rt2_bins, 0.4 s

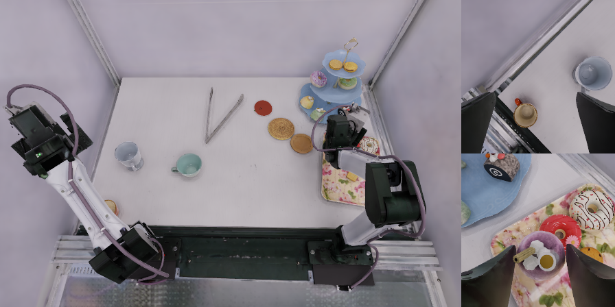R 393 -368 93, 69 -58 -43, -63 -77 2, 51. L 198 497 302, 53 57 -63, 73 -69 -1, 86. Camera -178 14 941, 50 3 -86, 3 -100 -2

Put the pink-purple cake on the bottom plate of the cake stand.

0 145 123 127 128 123 209 165 128 128 128 128 128 128 0
